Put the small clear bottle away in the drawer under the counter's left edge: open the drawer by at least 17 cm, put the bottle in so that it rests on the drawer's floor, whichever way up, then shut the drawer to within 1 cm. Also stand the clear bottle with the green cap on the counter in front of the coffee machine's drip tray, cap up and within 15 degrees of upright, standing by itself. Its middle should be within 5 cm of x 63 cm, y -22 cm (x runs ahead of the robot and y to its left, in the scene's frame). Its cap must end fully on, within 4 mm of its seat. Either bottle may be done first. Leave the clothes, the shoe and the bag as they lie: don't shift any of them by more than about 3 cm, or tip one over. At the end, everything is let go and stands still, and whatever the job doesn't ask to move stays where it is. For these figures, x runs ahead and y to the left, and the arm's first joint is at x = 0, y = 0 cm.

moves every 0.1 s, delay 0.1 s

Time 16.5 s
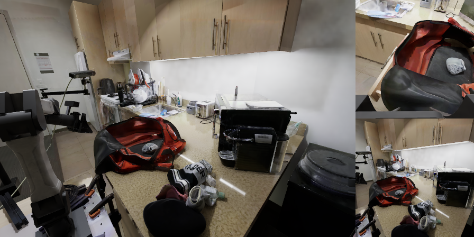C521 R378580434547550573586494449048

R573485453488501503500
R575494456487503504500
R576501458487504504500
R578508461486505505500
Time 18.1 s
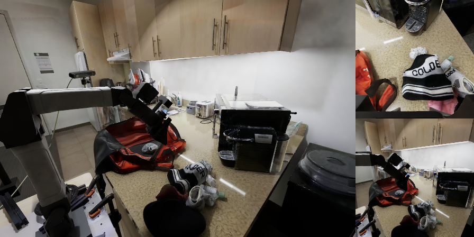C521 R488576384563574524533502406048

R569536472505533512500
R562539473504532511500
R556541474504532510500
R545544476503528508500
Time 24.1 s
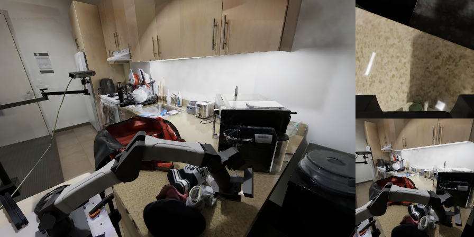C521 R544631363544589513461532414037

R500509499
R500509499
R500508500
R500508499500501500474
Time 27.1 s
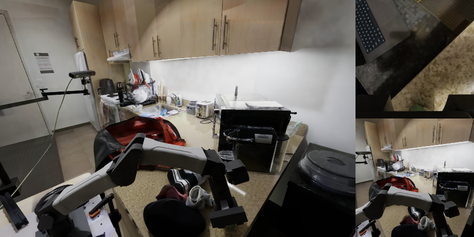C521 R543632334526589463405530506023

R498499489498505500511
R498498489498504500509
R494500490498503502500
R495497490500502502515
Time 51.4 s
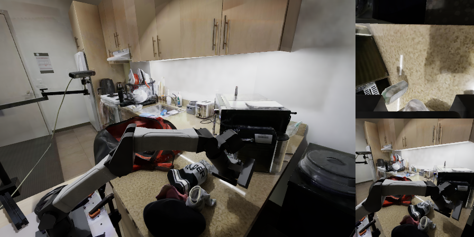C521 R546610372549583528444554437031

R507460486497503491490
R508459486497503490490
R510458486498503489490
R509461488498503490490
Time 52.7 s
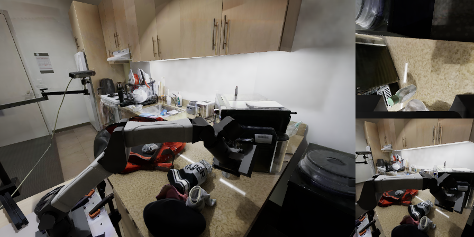C521 R548597368557578524448558437031

R498511502
R498510502
R498510502
R499509501
R499508500
R499505500
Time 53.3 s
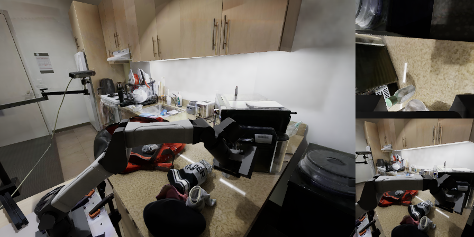C521 R548599368557579524447557437031

hold
R499498501
R499498501
R495495502500498499490
R491491503500497498490
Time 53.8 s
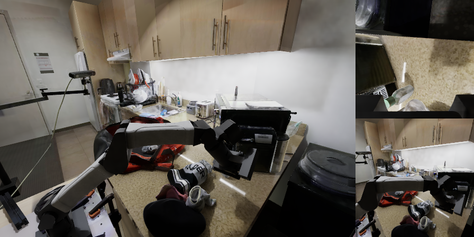C521 R548600368556579524447556437031

R479480506498494495490
R471458509498490489490
R462428516497485480490
R459409524497481473490
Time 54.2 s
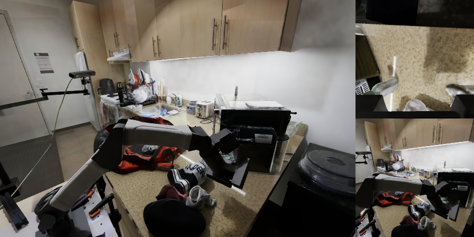C521 R538607367548584524445550433031

R452407530496477470490
R447416532495474471490
R439434533493472474490
R434449534490470476490
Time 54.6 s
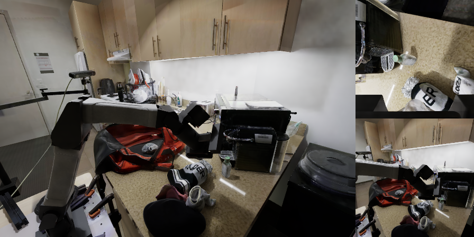C521 R520585376559574532474556421031

R426460537488468477490
R422464539486466477490
R420465540485465476490
R421466538485466475490
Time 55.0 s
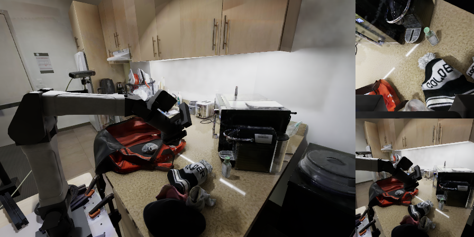C521 R495576389558568545513547413031

R421470534484468476490
R420475531484470477490
R419482527485474480490
R418488524486477482490
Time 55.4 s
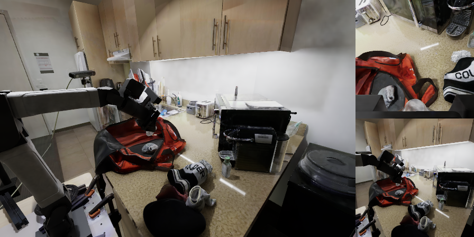C521 R467567405552561560556529422031

R419494521488482484490
R421496519491486485490
R423498518494489486490
R425497518496492487490
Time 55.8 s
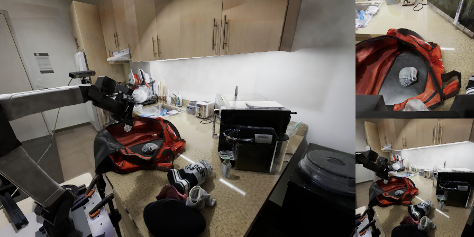C521 R437566418542561567580511441031

R427496519498494488490
R428496522499495489490
R431499526500497489490
R433497529502498490490
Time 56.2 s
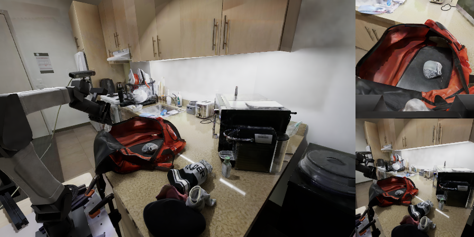C521 R407569427535561571590498457031

R437502529505502491490
R440507530506504492490
R442517530508507494490
R443522533509509495490
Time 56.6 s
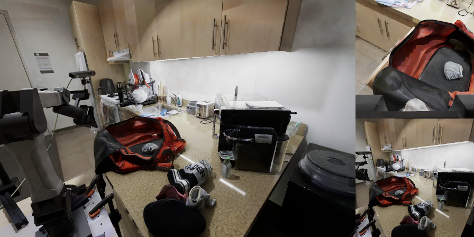C521 R382577436536560572593486465031

R446525534511511497490
R448525536512511498490
R457527538513510499490
R465528540514509499490
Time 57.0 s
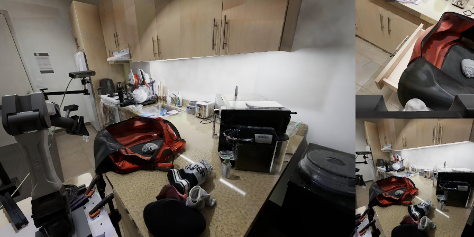C521 R362593445543557571590480462031

R478532542513508499490
R486535544513507499490
R491537546512505499490
R494537548512504499490
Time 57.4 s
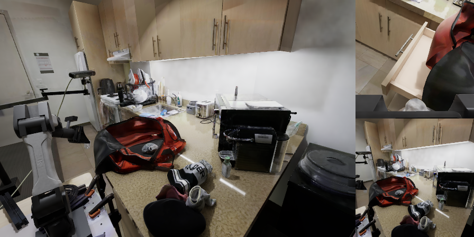C521 R355611455548552571588477458031

R501531551512503499490
R510525554512503499490
R520515555512503498490
R526508557511503498490
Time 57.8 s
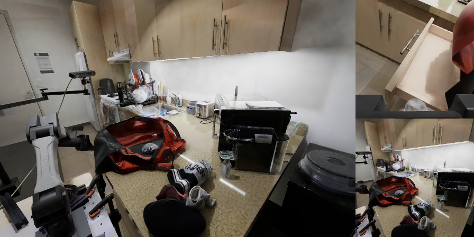C521 R355630466550548572587476456031

R528504553510503498490
R529502550510503498490
R525505539509503499490
R521510531508504499490
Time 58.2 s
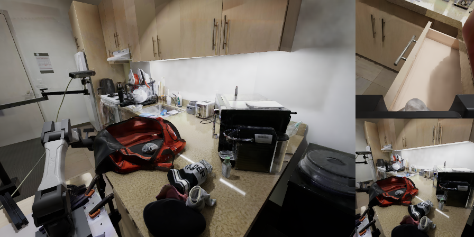C521 R365637480554542573584477451031

R514514520507505500490
R510515513507506501490
R508512508507506501490
R507509507508507501490
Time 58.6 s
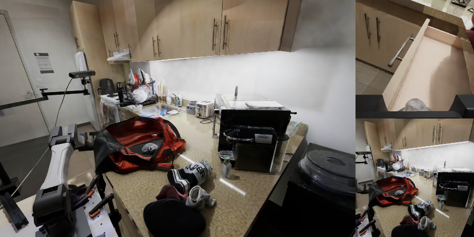C521 R370646483556540572583476449031

R506502508508506502490
R506498509508505502490
R505497508506504502490
R505498507505504501490
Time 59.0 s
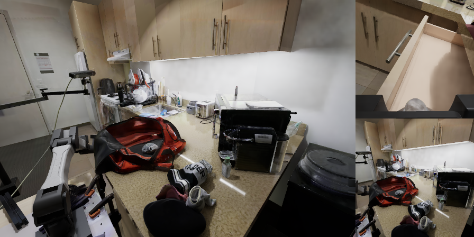C521 R370650484558539572581478446031

R506497506504504501490
R506497505504504501490
R505497504503503501490
R505497504503503501490
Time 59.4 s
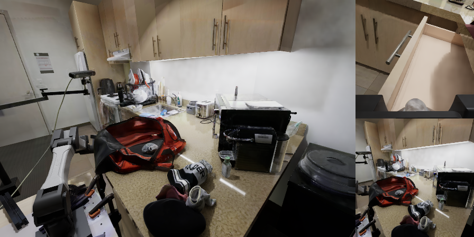C521 R370650484558538572581479445031

R506497504503503500490
R505497504503503500490
R505497503502502500490
R503496502
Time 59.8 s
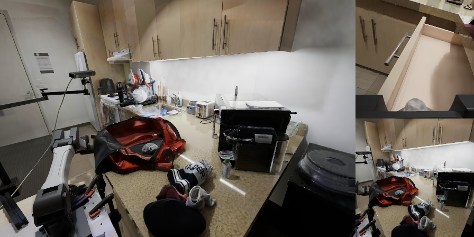C521 R371651485559537572580480444031

R501496502
R498496501
R497496501
R497497501
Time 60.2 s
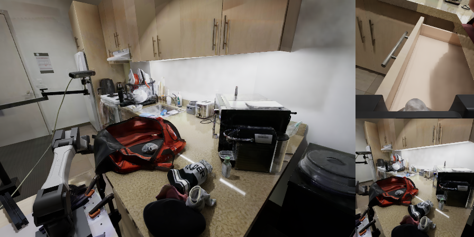C521 R372650485560537571580481443031

R497497501
R497497501
R497497501
R498497501
R499498501
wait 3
R500499500500500500514
R499499500500500500512
R499499500500500500510
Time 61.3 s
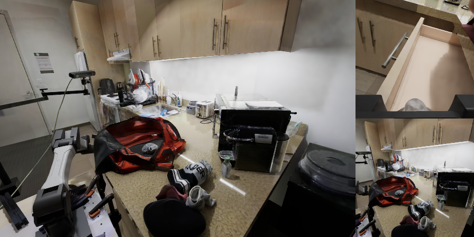C521 R372650485560536571580481443039

hold
R500499499
R500498499499499499500
R496489498498496497500
R493481498497493495500
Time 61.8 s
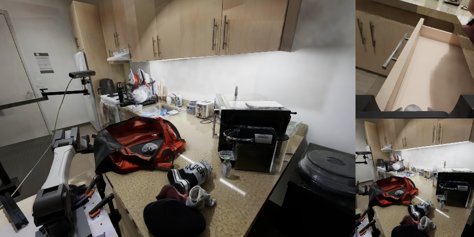C521 R372649486560536571580481442041

R488470497494489492500
R481459498492484490500
R471457502491479485460
R465461504490476481460
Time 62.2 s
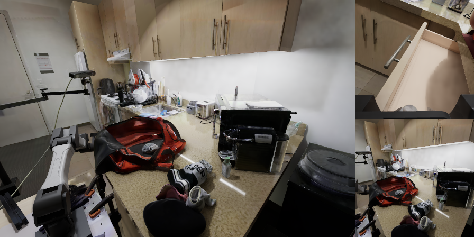C521 R371644485558536573582471450035

R460476506488472474472
R459489506485470469493
R458494510485469465500
R458501512485469464500
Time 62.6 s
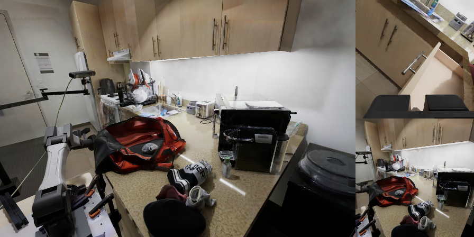C521 R360635487546531583582449474000

R461512510483469462500
R463521507482469460500
R469528505484472462500
R474532505486475465500
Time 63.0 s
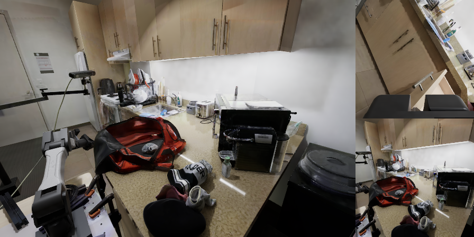C521 R348633491532528590564423502000

R483540504490480469500
R489545504494484473500
R495546501496488478500
R498544499498491481500
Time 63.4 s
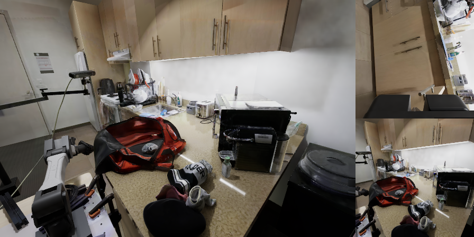C521 R344643493525528593539409517000

R501533495499495486500
R503521494500498491500
R506511491501503495500
R510508488502506497500
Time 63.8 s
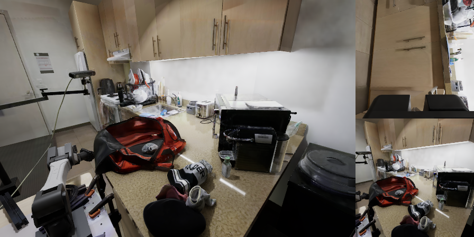C521 R345652492524526593526406520000

R515513482500510497500
R521517477499514497500
R528520472498518496500
R534522469497522496500
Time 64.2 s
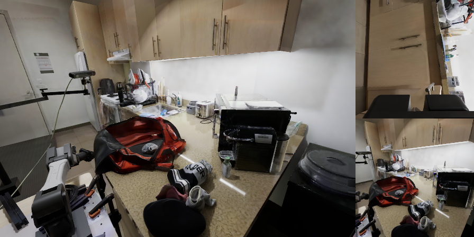C521 R345652490529522593528405514000

R538524466497525496500
R542525464496527496500
R545527460494528494500
R547530458492527493500
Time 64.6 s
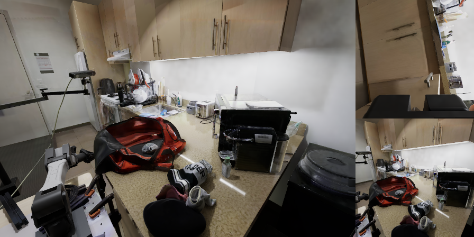C521 R349652485542520589534406505000

R547532457491524492500
R547532456491521492500
R547531456490519492500
R547531456490517492500
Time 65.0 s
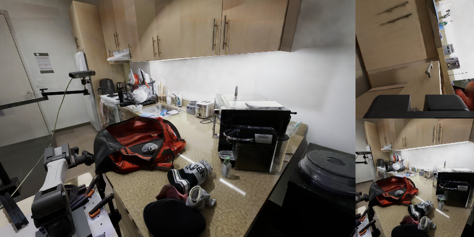C521 R356654478555520581535406499000

R547530458491516492500
R546527459491515493500
R546524460492515493500
R547521460492514493500
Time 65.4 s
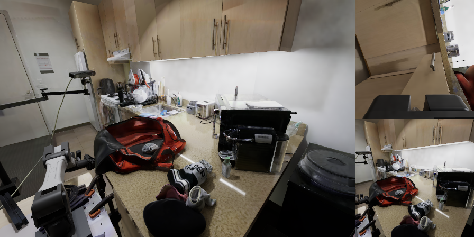C521 R362659469564521574534406497000

R547518460493513493500
R548517459492512493500
R547517459492511494500
R547517459492510494500
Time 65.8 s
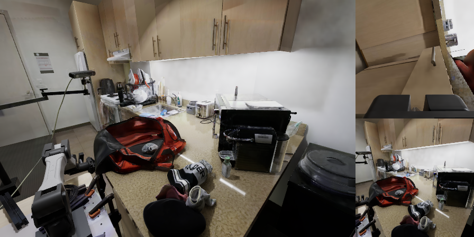C521 R369660461570520568533406495000

R545516461492509494500
R543515463492508494500
R539514468493507495500
R534510472494505496500
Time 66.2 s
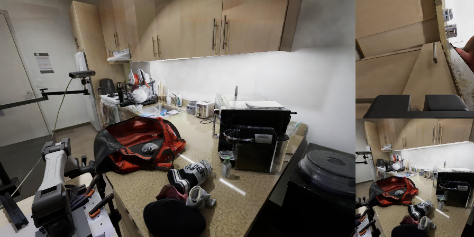C521 R377662453574520564530405495000

R528507479495504497500
R523504484496503498500
R518503490496503498500
R514501493497502499500
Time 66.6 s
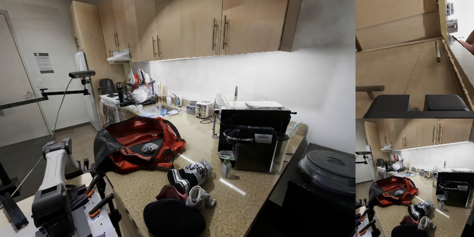C521 R382664448576520562528404497000

R513500494497502499500
R512500494497502499500
R512500494497502499500
R512500494497502499500
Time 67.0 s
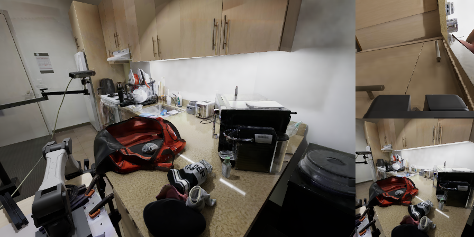C521 R382664448576520562529404497000

R512500494496502498500
R511500494496502497500
R511500495497502497500
R511500495497502496500
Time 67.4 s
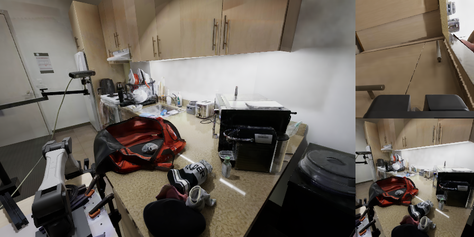C521 R383664447575522562530405497000

R511500495497503496500
R511500495497503496500
R511500495497503496500
R508500495496502496500
R505500495496502496500
R498499496496500496500
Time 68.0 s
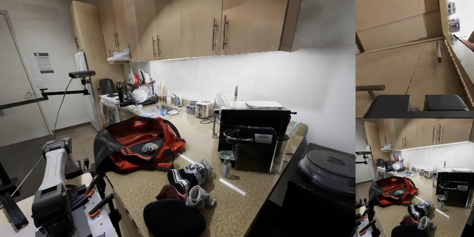C521 R383664447575522562531405497000

R490499497497499497500
R480497497498497498500
R469495498499496499500
R460493497501495502540
